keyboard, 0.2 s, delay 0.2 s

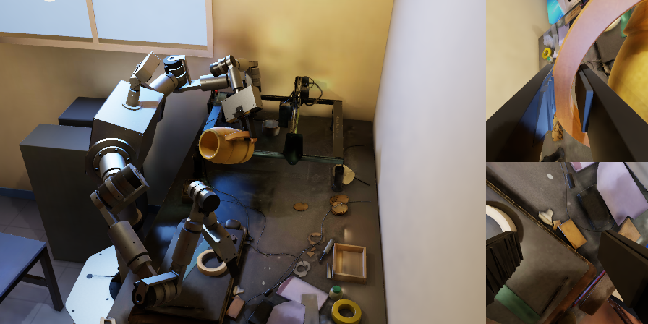R -45 1101 1059, 26 96 1, 49 -13 -86, 72. L 24 913 1498, 23 63 -74, -76 59 27, 17. Camera 1265, 0 56 83, 100 0 0

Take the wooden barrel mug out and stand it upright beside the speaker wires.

L> a5 r1 s6 e1 l2 x17
